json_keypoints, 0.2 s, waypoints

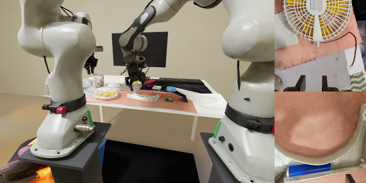R 392 105 60, -22 -27 -94, -28 -90 33, 87. L 420 442 164, 0 0 -100, -94 34 0, 26. Camera -405 -28 333, 93 16 -33, 17 -99 0
{"right": {"points": [418.9, 137.9, 172.0, 407.1, 153.5, 42.0, 377.5, 56.6, 77.4]}, "left": {"points": [419.6, 442.4, 284.2, 397.9, 449.9, 164.2, 441.6, 434.3, 164.3]}}

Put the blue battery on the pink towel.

{"right": {"points": [419.4, 138.8, 167.1, 408.5, 155.8, 37.1, 378.5, 58.2, 71.5]}, "left": {"points": [419.8, 442.3, 284.4, 398.1, 450.0, 164.4, 441.6, 434.5, 164.4]}}
